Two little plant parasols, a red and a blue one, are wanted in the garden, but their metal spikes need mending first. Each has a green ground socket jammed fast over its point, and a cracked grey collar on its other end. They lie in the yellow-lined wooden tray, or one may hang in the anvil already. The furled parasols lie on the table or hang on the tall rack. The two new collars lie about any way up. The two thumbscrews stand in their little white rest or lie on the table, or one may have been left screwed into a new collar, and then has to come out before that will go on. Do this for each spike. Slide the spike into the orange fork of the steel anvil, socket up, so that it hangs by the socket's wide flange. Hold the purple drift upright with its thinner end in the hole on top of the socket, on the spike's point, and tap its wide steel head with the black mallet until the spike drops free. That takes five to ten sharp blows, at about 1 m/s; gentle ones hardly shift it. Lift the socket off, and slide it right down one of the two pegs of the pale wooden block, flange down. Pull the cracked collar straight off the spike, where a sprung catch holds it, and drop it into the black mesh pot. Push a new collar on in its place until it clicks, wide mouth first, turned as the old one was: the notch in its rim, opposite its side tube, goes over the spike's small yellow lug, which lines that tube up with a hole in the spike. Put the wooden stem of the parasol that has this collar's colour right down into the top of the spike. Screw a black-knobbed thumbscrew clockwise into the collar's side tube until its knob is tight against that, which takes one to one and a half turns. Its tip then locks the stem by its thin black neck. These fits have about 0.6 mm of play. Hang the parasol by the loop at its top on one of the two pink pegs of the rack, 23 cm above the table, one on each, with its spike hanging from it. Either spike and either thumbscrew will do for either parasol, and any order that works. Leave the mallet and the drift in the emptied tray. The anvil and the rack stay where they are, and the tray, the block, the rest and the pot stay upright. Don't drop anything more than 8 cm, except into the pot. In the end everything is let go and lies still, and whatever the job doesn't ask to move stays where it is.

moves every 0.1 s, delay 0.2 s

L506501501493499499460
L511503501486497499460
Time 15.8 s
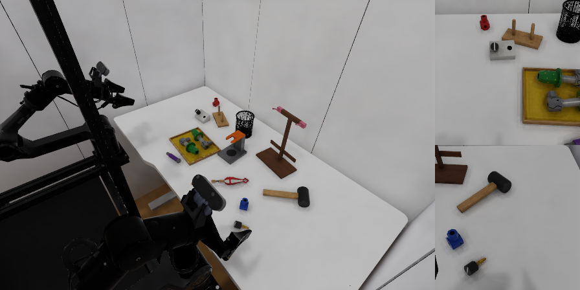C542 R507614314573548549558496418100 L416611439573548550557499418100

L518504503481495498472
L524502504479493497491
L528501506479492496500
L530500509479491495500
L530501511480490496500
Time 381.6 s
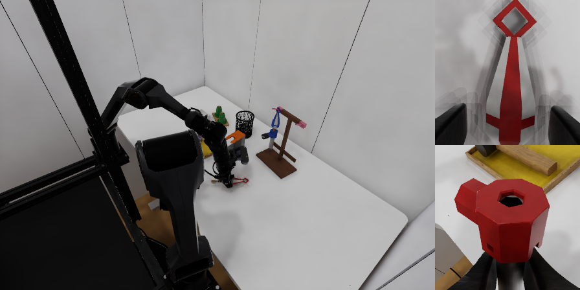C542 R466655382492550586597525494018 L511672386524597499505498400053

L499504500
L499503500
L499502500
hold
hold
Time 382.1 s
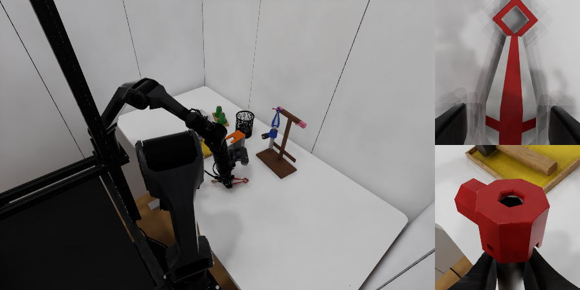C542 R466655382492550586597525494018 L511673387524597499505498400053

L500501500500501500460
L500500500500501500460
L500501500500500500463
L499500500500500500472
L499500500500500501472
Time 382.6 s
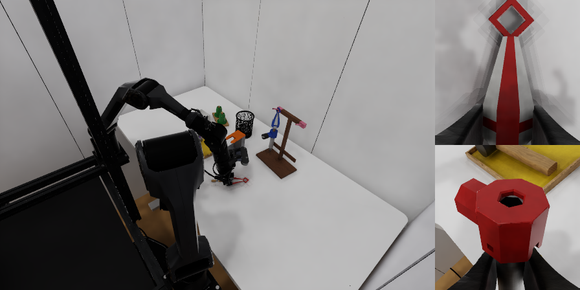C542 R466655382492550586597525494018 L512673387524597499504498400030

L499501500500500501472
R500499502501498499490 L500495500
R501498503502497499490 L499489499
R501497504503495498490 L500475501500499499490
R500496505503495498490 L501463503
R499496504502496499490 L502464502
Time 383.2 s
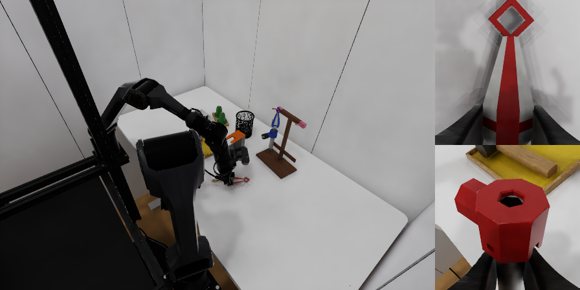C542 R467654382491549586597524496018 L512672386524597499504498400030

R500496503502496499490 L511464506500500493490
R500495504502497500490 L518466511500500489490
R500494504503497500490 L524465514499501486490
R500492505503497500490 L527462516500501482490
R500491505504497500490 L528459516501502480490
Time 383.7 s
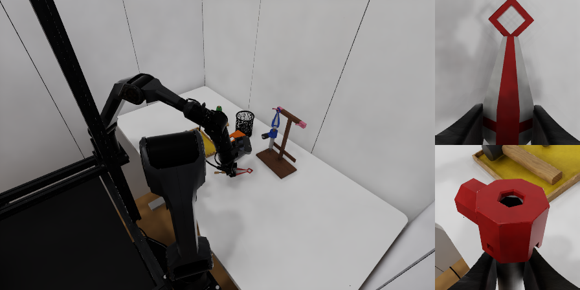C542 R467654383488548587597523501018 L515660388530595498505497400030

R500492505503497500490 L522465514501502483490
R500488506504497500490 L518464512501502483490
R500486507505496500490 L516461512502503481490
R500487506505497500490 L512468510502502485490
R500486507505497500490 L510464509502503484490
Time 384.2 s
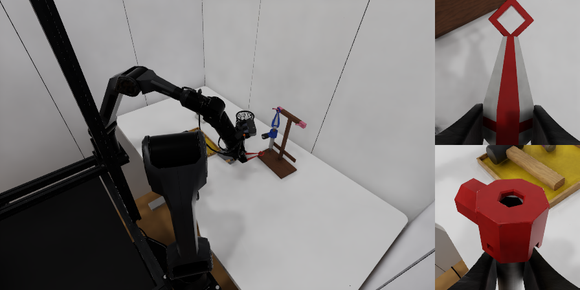C542 R468653384485546587597522505018 L525647394551586497502495400030

R500484507506497501490 L508459509502503482490
R499485507506498501490 L505467507501502486490
R499482508507497501490 L503462506501503484490
R500480508507496500490 L500458506501505482490
R500482508506497500490 L500466504500504485490
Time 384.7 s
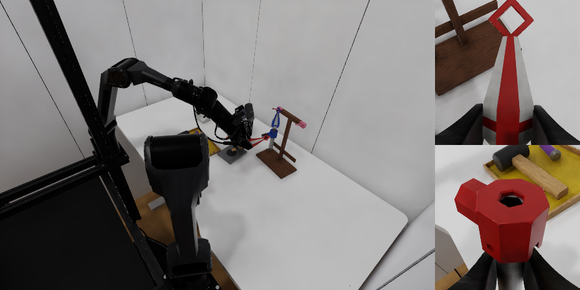C542 R468650385482543588597522509018 L529634397568573496497498400030

R499482508507497500490 L498462502500505483490
R500481507507497500490 L494459502500506482490
R500483507506498500490 L495467501500505486490
R500478507508496500490 L492463499500506484490
R500472508510495500490 L487460498500508482490
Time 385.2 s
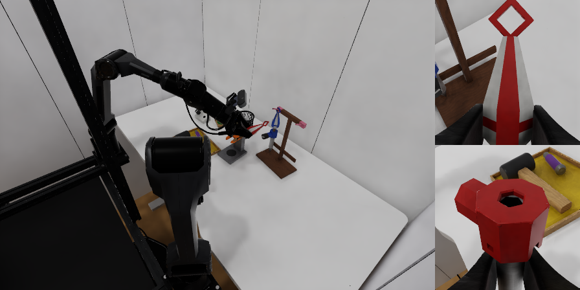C542 R469647386478539589597521514018 L528621398581558491490500401030

R500467508512493500490 L482457496499510480490
R498465508512492499490 L479454494498511479490
R498467506512492498490 L475456492497512480490
R497468505512492498490 L472458490498513481490
R498474504509494498490 L478468491498511486490
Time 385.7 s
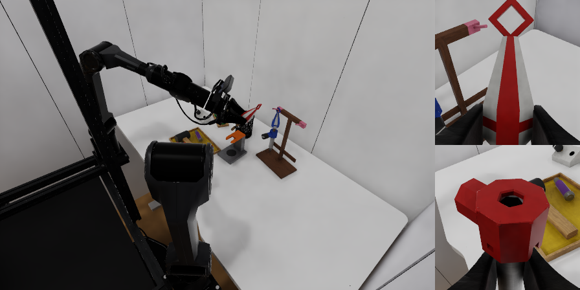C542 R469639387471530591595519524018 L522607398591537481479502402030

R498476504509495498490 L476471489498511487490
R499476503509495498490 L471472487498512487490
R499478503508495498490 L473475488498511489490
R499479503508495498490 L470476486498511490490
R499479503507495497490 L466478484498512490490
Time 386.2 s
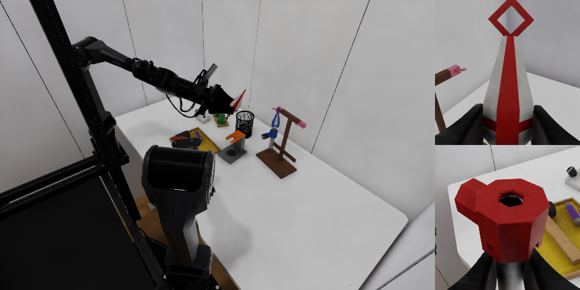C542 R468632387465523591593514533018 L512595394592518466464505407030

R499479503507495497490 L462478483498513490490
R499479503508495496490 L460481481498513491490
R499481503507495496490 L459484480498513492490
R499480503508495496490 L458487479498513493490
R500483503506496497490 L470491484499509496490
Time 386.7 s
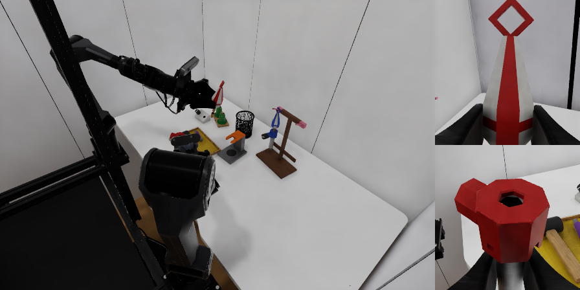C542 R467628387459519589591509541018 L498587388587505451451508413030

R501483503506496497490 L469493484499509497490
R501484503506496496490 L466496483499509497490
R501484503506496496490 L463497481499510497490
R501485503506497496490 L467497483499509497490
R501485503506497496490 L473499486499508498490
